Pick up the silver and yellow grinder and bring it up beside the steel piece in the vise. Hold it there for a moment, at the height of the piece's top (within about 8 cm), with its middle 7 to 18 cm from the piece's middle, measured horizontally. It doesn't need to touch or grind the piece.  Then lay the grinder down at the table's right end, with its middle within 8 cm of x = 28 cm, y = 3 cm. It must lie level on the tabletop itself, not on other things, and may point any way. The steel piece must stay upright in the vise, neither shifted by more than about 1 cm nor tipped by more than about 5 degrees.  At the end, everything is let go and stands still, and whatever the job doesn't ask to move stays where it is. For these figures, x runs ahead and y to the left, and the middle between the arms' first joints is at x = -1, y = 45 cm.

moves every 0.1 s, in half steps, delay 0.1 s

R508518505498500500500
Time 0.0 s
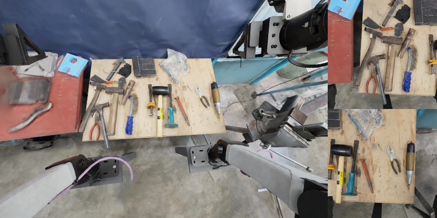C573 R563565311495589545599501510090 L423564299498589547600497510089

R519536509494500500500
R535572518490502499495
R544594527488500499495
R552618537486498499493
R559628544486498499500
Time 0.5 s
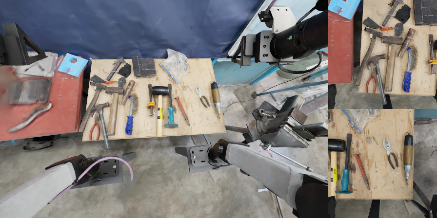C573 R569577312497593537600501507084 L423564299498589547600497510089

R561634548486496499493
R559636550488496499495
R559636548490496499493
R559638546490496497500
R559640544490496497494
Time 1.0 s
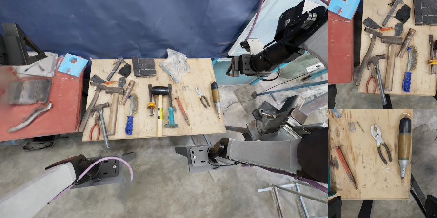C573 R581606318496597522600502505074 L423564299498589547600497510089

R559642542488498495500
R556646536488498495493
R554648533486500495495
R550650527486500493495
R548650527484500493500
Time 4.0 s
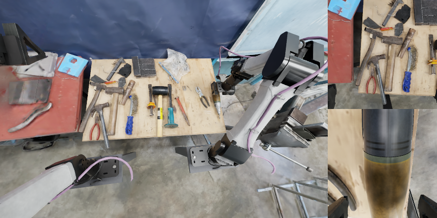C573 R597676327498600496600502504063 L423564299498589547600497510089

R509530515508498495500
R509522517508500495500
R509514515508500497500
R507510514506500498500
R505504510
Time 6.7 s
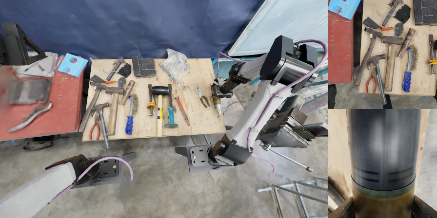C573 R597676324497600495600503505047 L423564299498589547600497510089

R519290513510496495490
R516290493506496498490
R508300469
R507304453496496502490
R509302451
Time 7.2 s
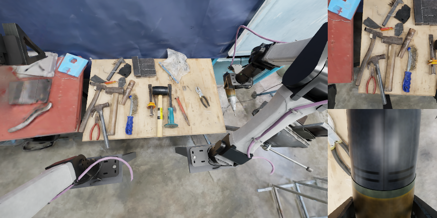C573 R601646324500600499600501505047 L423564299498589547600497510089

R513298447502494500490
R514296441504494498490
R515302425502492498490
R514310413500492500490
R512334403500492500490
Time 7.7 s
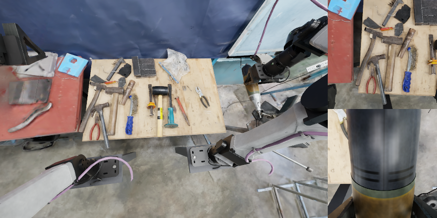C573 R606615314500600499600500506047 L423564299498589547600497510089

R509354397500492500490
R504384404500492500490
R500406414500490500490
R498428438504490498490
R495440456506492498490
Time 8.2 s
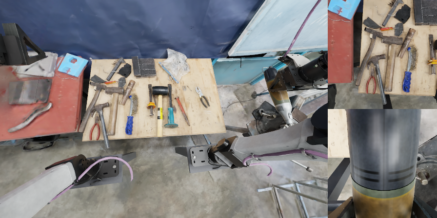C573 R612598297498600496600502507047 L423564299498589547600497510089

R490448477508492495490
R489454487508494495490
R488456493508496493490
R488456495508498493490
R488456495508498493490
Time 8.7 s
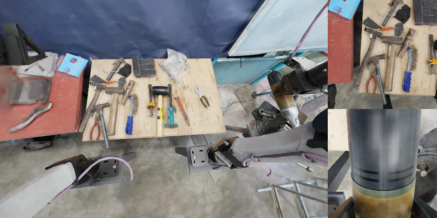C573 R612597294497600496600503509047 L423564299498589547600497510089

R488458495508498493490
R488460497508498495490
R492472499506500496490
R498486502
R500500504
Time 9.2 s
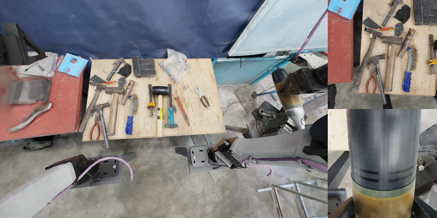C573 R611591292500600499600500509047 L423564299498589547600497510089

R502504506
R502504506
R502504506
R502504506
R502504506
R502504506
R502504506
R502504504
R500504504
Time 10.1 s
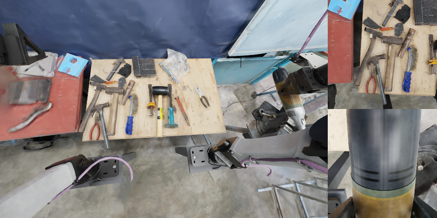C573 R611591292501600499600499509047 L423564299498589547600497510089

R500504502
hold
hold
hold
hold
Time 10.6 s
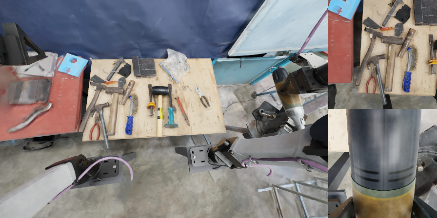C573 R611591293501600499600500509047 L423564299498589547600497510089

hold
R493506518
R488510535
R480534563
R475552580
R474586588
R471614586
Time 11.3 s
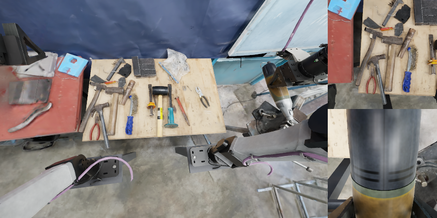C573 R607596303500600499599500512047 L423564299498589547600497510089

R475640574500506500490
R478652566502508500490
R486656559504508498490
R489654555508506495490
R493656549508506495490
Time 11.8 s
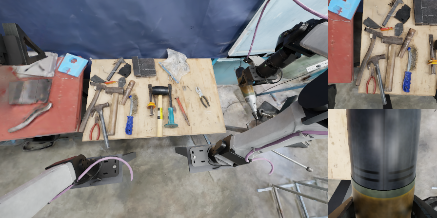C573 R600624316498600496599503512047 L423564299498589547600497510089

R493658545508504495490
R494660536508504495490
R496660530508502495490
R497648522508502495490
R499634518508502495490
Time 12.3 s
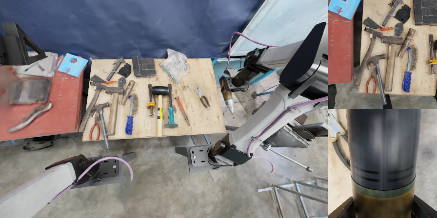C573 R598657322498600496599502511047 L423564299498589547600497510089

R501610512506502496490
R501592508506502496490
R502568504
R504552506
R507536508
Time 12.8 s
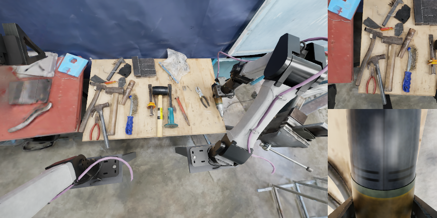C573 R597678323499600497600501510047 L423564299498589547600497510089

R504528506
R502520500
R500516494
R497510490
R497508488
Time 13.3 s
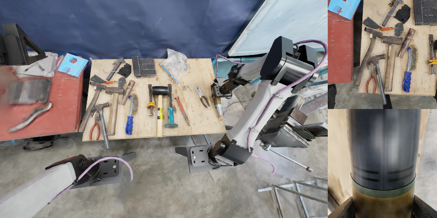C573 R598682325500600500600500509047 L423564299498589547600497510089

R497506488
R497506488
R497506488
R497506486
R497506486
R497504486
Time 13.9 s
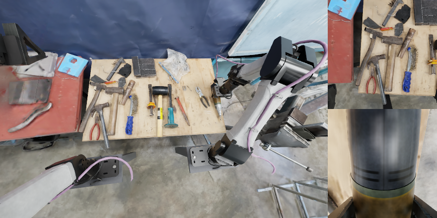C573 R598682326500600501600500509047 L423564299498589547600497510089

R497504488
R499502492
R500502496
R500502496
R500500496498500500515
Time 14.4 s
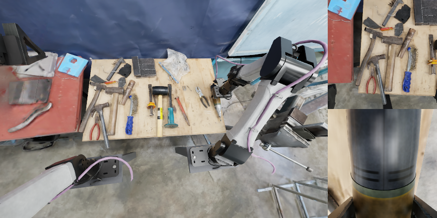C573 R597683325500600500600500509047 L423564299498589547600497510089

R500500496498500500515
R500502496498500502514
R498500496
hold
hold
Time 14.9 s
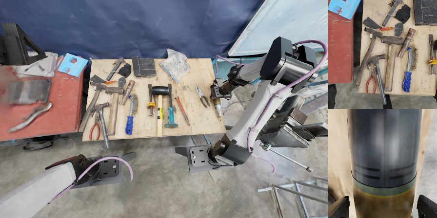C573 R597683324500600499600500509061 L423564299498588547600497510089

R502486500
R502468500
R502428502
R504386506
R507356510
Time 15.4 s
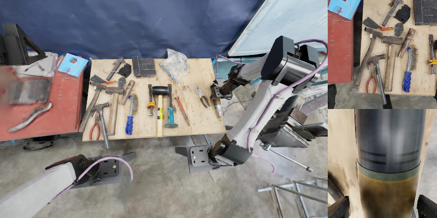C573 R597679323499600497600501509061 L423564299498588547600497510089

R504350506
R500382494
R495412484
R495452486
R497472490
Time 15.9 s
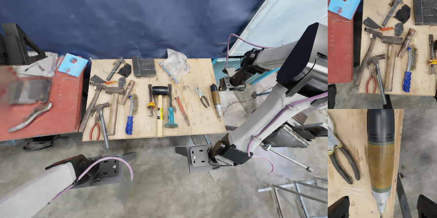C573 R598656325500600500600500509061 L423564299498588547600497510089

R502480500
R504482506
R507482510
R507482512506500498500
R507482512506500498500
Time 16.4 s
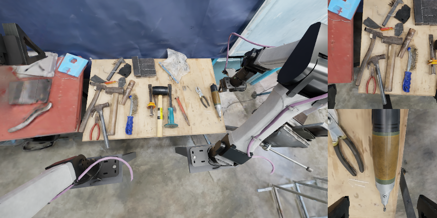C573 R597655323499600497600502509061 L423564299498588547600497510089

R507486510506500498500
R504494506
hold
hold
hold
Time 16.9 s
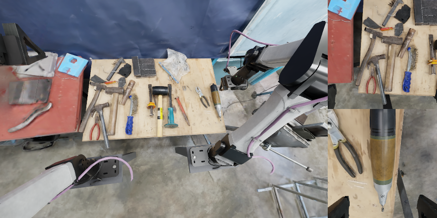C573 R597653324500600499600500509061 L423564299498588547600497510089

hold
hold
hold
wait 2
R498502496
R498502496
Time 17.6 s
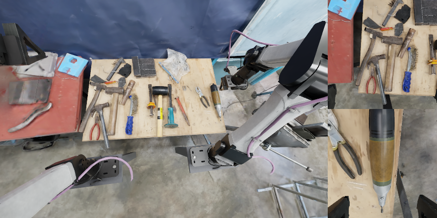C573 R598653325500600500600500509061 L423564299498588547600497510089

R498502496
R498502496
R498502496
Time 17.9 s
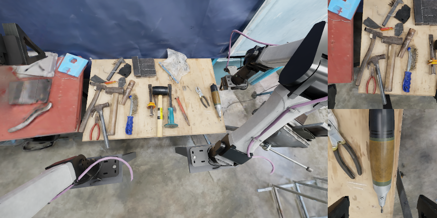C573 R598653325500600500600500509061 L423564299498588547600497510089

done
